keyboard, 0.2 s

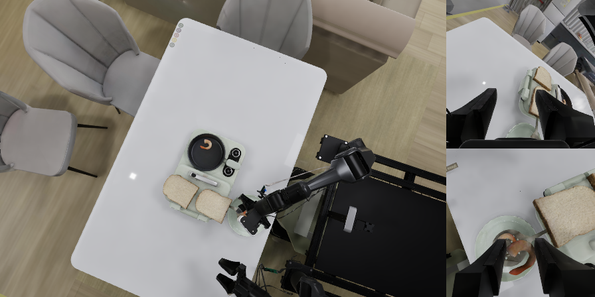R 82 992 -148, -43 84 -33, -67 -5 74, 38. L -6 903 -320, -79 47 39, 12 -50 86, 56. Camera 1137, 0 99 12, 100 0 0

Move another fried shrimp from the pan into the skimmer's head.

R> a1 f14 x2
